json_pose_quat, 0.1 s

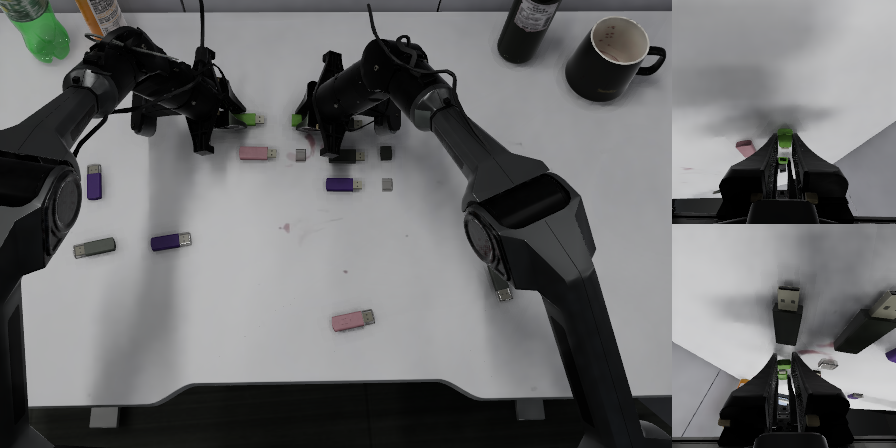R 493 24 17, 16 51 -85, -98 2 -18, 16. L 495 126 19, 17 -48 -86, 98 2 19, 17. Camera 0 -1 852, 37 -2 -93, 0 -100 2
{"right": {"position": [0.493, 0.024, 0.017], "rotation": [0.248, -0.689, 0.670, 0.124], "gripper": 0.016}, "left": {"position": [0.495, 0.126, 0.019], "rotation": [0.242, 0.690, 0.673, -0.110], "gripper": 0.017}}

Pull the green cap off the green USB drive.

{"right": {"position": [0.493, 0.020, 0.020], "rotation": [0.245, -0.691, 0.668, 0.126], "gripper": 0.000}, "left": {"position": [0.485, 0.103, 0.022], "rotation": [0.242, 0.696, 0.664, -0.124], "gripper": 0.004}}
